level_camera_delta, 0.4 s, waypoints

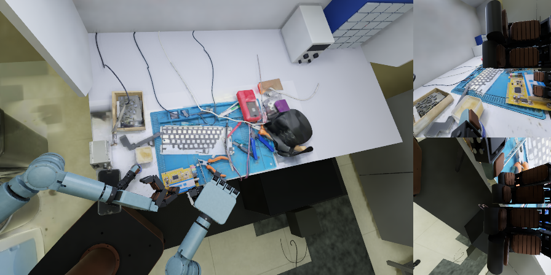R 175 728 7, 6 100 3, -84 6 -54, 0, tips -71 -83 98, -68 -96 101, -39 -86 79, -14 -82 62, 5 -92 53. L -33 680 35, 25 30 92, 96 7 -28, 120, tips -79 56 118, -106 190 104, -82 202 100, -12 83 62, 8 92 53. Camera 750, 21 95 24, 98 -22 0

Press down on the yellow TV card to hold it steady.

R493501500500499501500t500500501i500500500m500500500r500500500l500500500 L494501498499501501501t500500500i500501500m500500500r500500499l500500499
